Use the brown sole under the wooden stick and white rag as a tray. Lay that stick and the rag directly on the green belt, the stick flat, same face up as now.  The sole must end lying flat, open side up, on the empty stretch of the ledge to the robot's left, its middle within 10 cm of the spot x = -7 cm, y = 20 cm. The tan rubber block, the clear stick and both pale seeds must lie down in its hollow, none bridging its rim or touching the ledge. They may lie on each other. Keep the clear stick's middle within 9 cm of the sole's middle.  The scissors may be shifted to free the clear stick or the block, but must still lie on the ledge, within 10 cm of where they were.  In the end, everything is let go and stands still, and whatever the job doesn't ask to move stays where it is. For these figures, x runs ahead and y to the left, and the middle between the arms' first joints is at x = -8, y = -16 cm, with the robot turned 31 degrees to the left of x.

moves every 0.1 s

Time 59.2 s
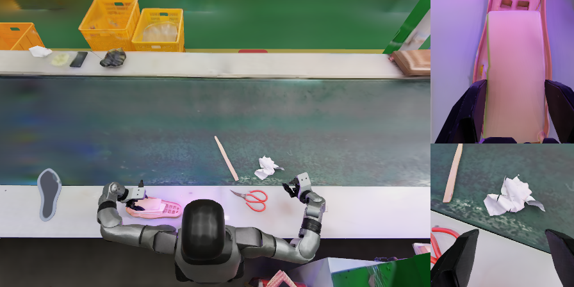C556 R581730359471559575594503535060e571702283 L420746334553585498496499400049e411694298

L498498501
hold
hold
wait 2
L506510500
L512521501
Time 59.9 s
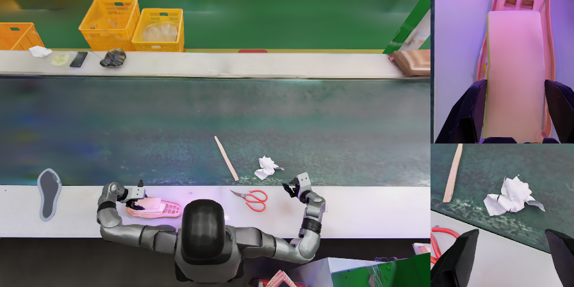C556 R581730359471559575594503535060e571702283 L420747335553585500498501400049e411694298

L510525499
L505523498
L500518498
L499516498
L499510498499500501514
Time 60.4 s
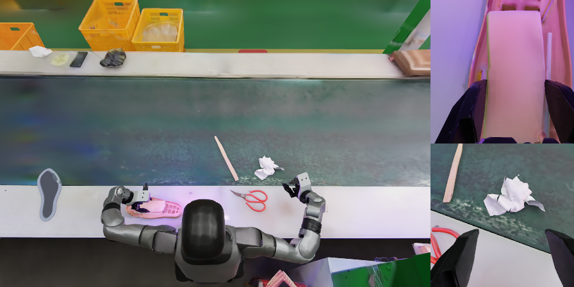C556 R581730359471559575594503535060e571702283 L423756335553584499497501400051e412699299

L499505498499501500510
L499502498499501500506
L500502498
L500502498
L500502498
L500502498
L500502498
L500501499
L500501498
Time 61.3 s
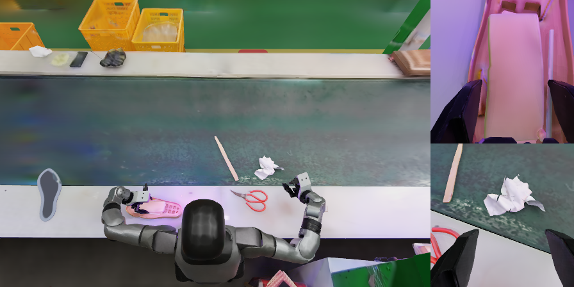C556 R581730359471559575594503535060e571702283 L423756335554584499497501400059e412699299

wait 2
L500489499
L500476499
L509468505501502503500
L519466513502503505500
L530478517502506509500
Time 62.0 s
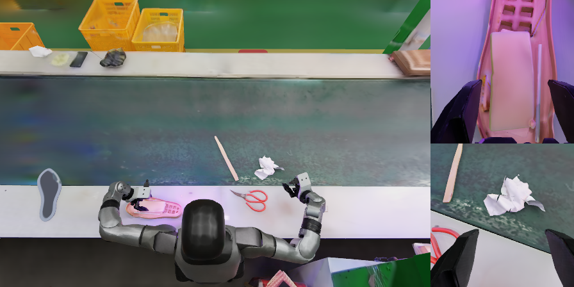C556 R581730359471559575594503535060e571702283 L425747336548587496494499400059e411692298

L534490519502508512500
L536498520503509514500
L535499521504508515500
L536500522504508516500
L536499523505508516500
